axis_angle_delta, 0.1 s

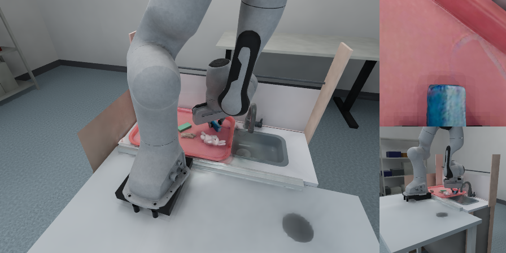R 302 -108 27, 14 0 -99, 61 -79 8, 30. Camera -404 -233 541, 76 26 -60, 32 -95 0

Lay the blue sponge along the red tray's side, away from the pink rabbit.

position: 0.1 0.1 -0.2; rotation: 0.95 0.28 -0.16 0.5; gripper: 2.6
